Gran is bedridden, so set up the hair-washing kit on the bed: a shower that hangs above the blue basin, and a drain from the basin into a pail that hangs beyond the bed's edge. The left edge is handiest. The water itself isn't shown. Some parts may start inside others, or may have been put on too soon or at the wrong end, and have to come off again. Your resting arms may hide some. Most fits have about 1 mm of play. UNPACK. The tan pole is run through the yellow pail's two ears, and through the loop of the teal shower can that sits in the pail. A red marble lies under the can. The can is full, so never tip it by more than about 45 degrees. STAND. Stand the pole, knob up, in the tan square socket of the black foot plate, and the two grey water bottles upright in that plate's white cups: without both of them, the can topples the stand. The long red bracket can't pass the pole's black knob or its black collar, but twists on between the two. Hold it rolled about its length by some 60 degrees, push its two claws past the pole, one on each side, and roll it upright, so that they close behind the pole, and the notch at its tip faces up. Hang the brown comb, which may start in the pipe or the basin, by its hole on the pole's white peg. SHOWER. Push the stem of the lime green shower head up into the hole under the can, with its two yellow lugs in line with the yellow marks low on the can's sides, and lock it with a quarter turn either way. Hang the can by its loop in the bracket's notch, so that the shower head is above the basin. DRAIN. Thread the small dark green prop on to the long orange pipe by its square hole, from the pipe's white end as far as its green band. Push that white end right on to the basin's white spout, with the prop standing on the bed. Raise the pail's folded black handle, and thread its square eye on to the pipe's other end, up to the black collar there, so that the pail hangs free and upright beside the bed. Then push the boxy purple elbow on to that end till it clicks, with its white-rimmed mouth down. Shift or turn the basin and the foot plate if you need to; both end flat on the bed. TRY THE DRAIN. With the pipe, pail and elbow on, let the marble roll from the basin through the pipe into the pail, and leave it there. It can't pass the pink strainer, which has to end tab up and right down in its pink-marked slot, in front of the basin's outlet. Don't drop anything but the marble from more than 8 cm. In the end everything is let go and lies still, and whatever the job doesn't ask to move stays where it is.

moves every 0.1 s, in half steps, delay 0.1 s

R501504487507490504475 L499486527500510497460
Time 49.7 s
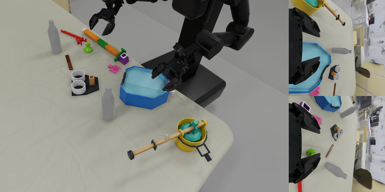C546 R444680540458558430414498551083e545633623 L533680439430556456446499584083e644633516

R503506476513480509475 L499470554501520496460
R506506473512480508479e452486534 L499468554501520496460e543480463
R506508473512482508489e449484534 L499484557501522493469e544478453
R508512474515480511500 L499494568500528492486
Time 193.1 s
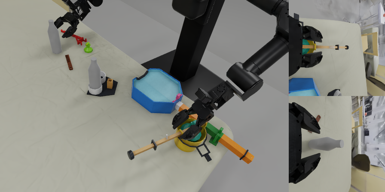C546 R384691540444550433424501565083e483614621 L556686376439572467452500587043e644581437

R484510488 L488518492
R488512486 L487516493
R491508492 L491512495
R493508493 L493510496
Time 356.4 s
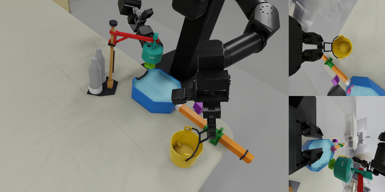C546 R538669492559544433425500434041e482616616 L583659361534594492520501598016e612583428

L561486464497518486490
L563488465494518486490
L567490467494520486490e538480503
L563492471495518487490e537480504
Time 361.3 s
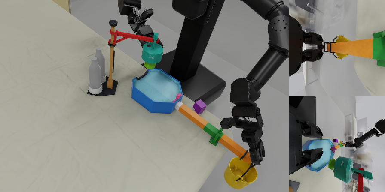C546 R538669492559544433425500434041e482616616 L653703360549576457566500575016e642589438

hold
L496498504
L492498509
L492500506
hold
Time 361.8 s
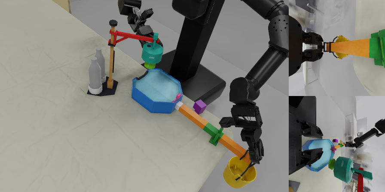C546 R538669492559544433425500434041e482616616 L652703361549576457565501576016e643589438

hold
hold
L496500502
L493500504
L490500507
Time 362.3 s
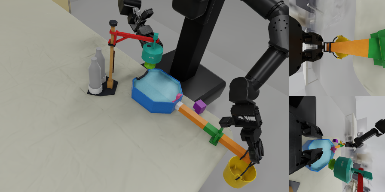C546 R538669492559544433425500434041e482616616 L652703362549576457565501576016e643589438

L490500507
L492500506
L493498507
L490498507
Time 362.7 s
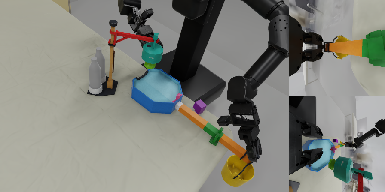C546 R538669492559544433425500434041e482616616 L650703363549576457565501576016e643589438

L489498509
L492500506
hold
hold
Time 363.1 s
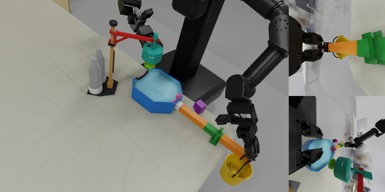C546 R538669492559544433425500434041e482616616 L649702364549576457565501576016e643589438

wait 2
L496500504
L492500509
L492500506
L493498504
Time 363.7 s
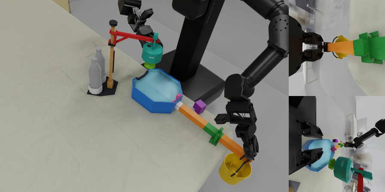C546 R538669492559544433425500434041e482616616 L648703366549576457566501576016e643589438

L492498506
L493500507
L495498506
L492498509
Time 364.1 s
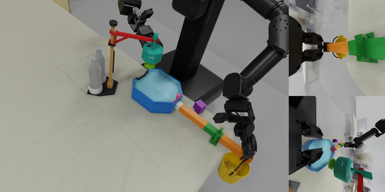C546 R538669492559544433425500434041e482616616 L646702367549576457566501576016e643589438

L495498506
L495500506
L493498507
L495500506
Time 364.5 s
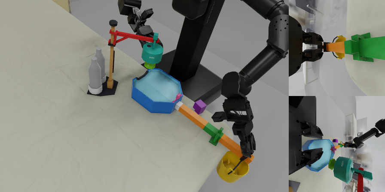C546 R538669492559544433425500434041e482616616 L645702368549576457565501576016e643589438

L494502503
L494502503
L496502502
L496502502
L496502502
L500500500
hold
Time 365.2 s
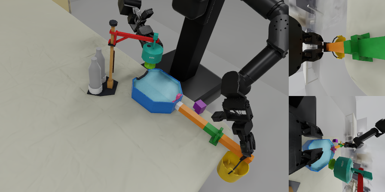C546 R538669492559544433425500434041e482616616 L645702368549576457565501576016e643589438

hold
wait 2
L500506500
L499512501
L499510501
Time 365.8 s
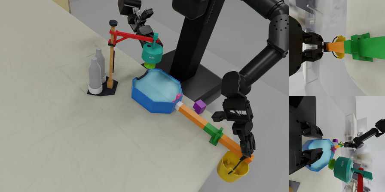C546 R538669492559544433425500434041e482616616 L645702368549576457565501576016e643589438

L500504500
L501504501
L500504503
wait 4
L501502501500500500518
L501500501500500500518
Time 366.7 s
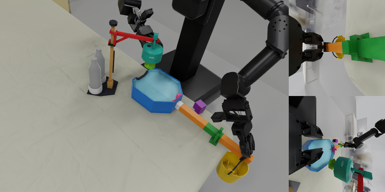C546 R538669492559544433425500434041e482616616 L645703368549576457565501576016e642589438

L500500500500500500516
L501498499499500499507
hold
hold
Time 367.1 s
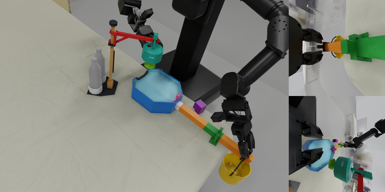C546 R538669492559544433425500434041e482616616 L645703369549576457566501576032e642589438

hold
hold
L489480509
L477464519
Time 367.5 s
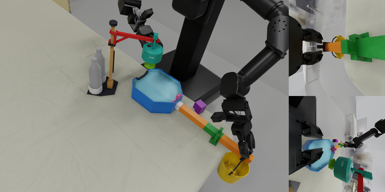C546 R538669492559544433425500434041e482616616 L644703369549576457565500576032e643589438

L471452519
L475448518
L476446516
L478446515
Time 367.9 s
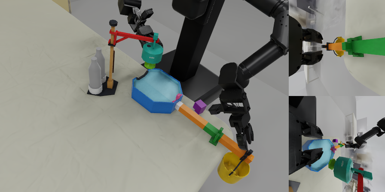C546 R538669492559544433425500434041e482616616 L640694374549576457565500576032e646584439

L483466506
L493486499
L499496499
L500498497
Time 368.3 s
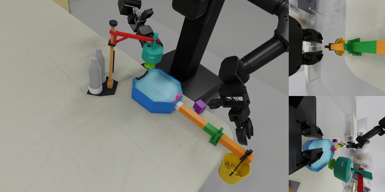C546 R538669492559544433425500434041e482616616 L637688375549576457566500575032e648581439

L500498497
L500498497
hold
hold
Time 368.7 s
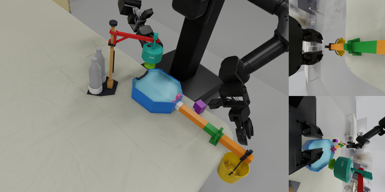C546 R538669492559544433425500434041e482616616 L637688375549576457566500575032e648581440

hold
hold
hold
hold
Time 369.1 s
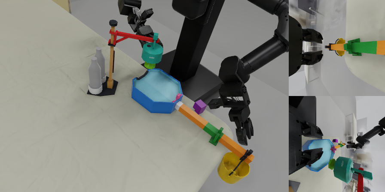C546 R538669492559544433425500434041e482616616 L637688375549576457566501575032e648581440

hold
hold
hold
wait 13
R477506492500496500500 L491476516501502501530
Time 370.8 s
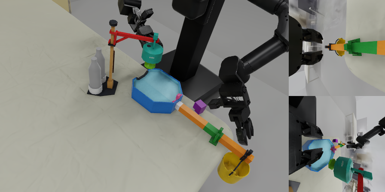C546 R538669492559544433425500434041e482616616 L637688375549576457566501576032e649581440

R457510484500494500500 L481452532501504501530
R441512478499496501500 L473446538503504503523
R446530479500494500500 L467456544503506503510
R448550482500494500500 L466460548502506504500
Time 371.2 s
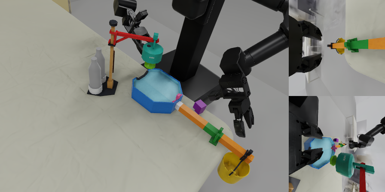C546 R532671490563543436428500430041e481617613 L634680381548577457567500574060e653576442

R450556483 L466466551503506503500
R457560487500498500500 L465474555503506503500
R461564489500496500500 L461482559503508503500
R463564490501496501500 L464488562506508503500
